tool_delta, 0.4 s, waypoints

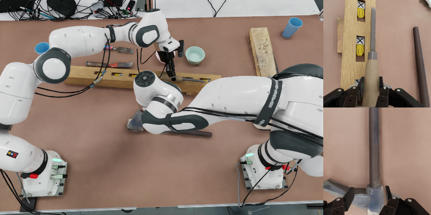R -50 934 386, 1 100 0, -10 0 -100, 62. L 70 944 627, 31 87 -40, -10 -38 -92, 32. Camera 1073, 1 90 43, 100 -1 0

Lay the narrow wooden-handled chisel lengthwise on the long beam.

R501499499500500500501 L496477502503500499469
